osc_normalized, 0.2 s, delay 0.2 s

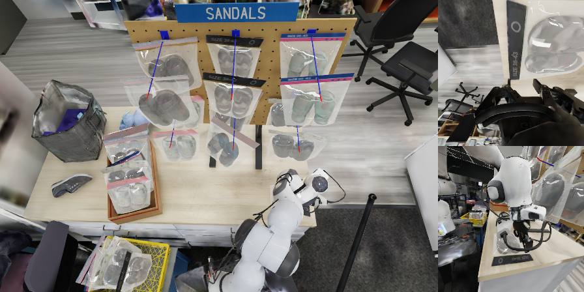R 363 -536 75, 30 -18 -94, 43 90 -3, 62. Camera 10 -1 1447, 48 -12 -87, -35 -94 -6

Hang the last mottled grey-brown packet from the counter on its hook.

[-0.006, -0.021, -0.016, 0.001, -0.005, -0.003, -0.43]
